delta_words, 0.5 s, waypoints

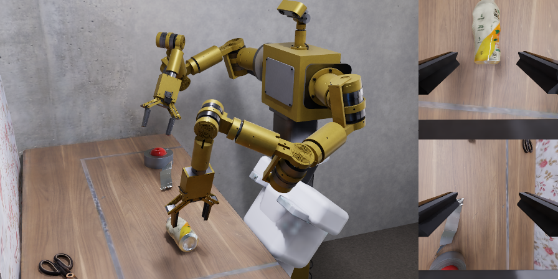R -206 611 1753, -24 84 -49, -85 -43 -30, 90. L -62 752 1314, -15 93 33, 91 0 41, 90. Camera 856, 0 34 94, 100 0 0

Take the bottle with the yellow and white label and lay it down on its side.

R right 0 open 1 L right 3 up 35 near 13 ccw 1 open 1
